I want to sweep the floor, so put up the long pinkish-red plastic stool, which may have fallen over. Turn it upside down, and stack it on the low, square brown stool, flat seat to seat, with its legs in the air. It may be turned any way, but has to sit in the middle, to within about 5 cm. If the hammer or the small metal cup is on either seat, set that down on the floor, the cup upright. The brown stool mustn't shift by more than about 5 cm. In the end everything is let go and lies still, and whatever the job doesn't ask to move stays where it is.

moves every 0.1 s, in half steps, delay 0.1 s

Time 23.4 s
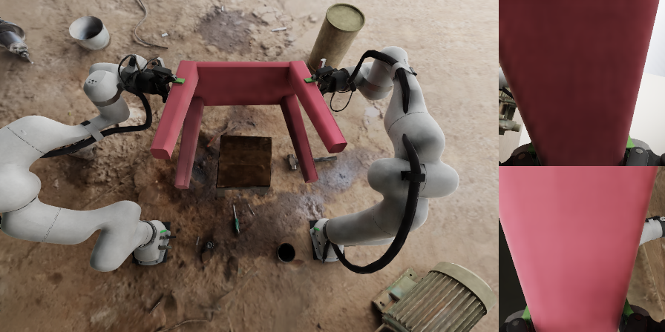C571 R557658383405495469504596472068e622634290 L451655377597496478503405530067e332653285

R511428422435490504490 L513436427441506492490
R509432420435490504490 L513442427441504492490
R511442419435490504490 L513454427441504492490
R509450420435492504490 L513466427441504492490
R509466426434492505490 L512482433440502490490
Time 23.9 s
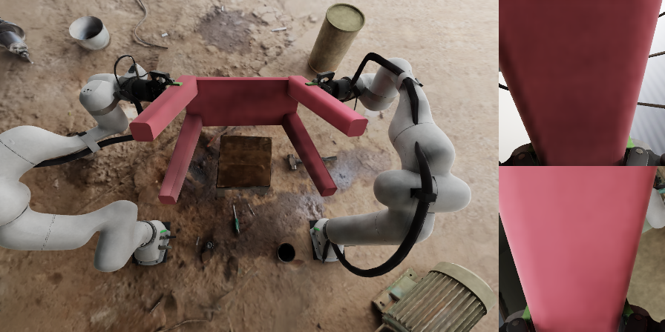C571 R557653372405485473505578438068e622630279 L450650366597486481502423564067e329651274

R509478433434494505490 L513494437440502490490
R508488444434494505490 L512508446440502490490
R505494454435494504490 L509514453440502490490
R504498462435494504490 L508518461439500489490
R504498469435496504490 L507520467439500489490
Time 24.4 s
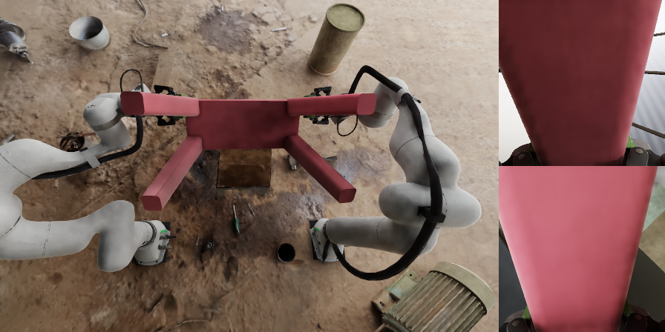C571 R558659364405478479506554416068e622628270 L451655359597479486501447585067e327650267

R503498475435496504490 L508520471439500489490
R505500476435494504490 L508520474439500489490
R504500479435494504490 L506522478439500489490
R503502485435494504490 L507524482439500489490
R503512488438494504490 L505536484442500489490
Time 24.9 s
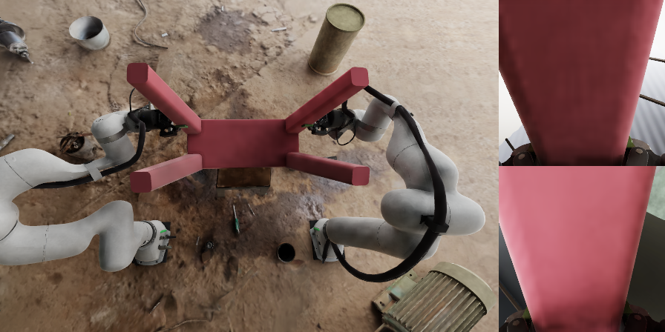C571 R558669360404473489506521402067e622627266 L451665356596473496499480598067e324652262

R503522490441496505490 L506548485444500490490
R504528495456496506490 L506554488458500492490
R503528498469496506490 L507556490471500492490
R504518502480494507490 L505544494481500492490
R506510511486494508490 L507536500488500491490
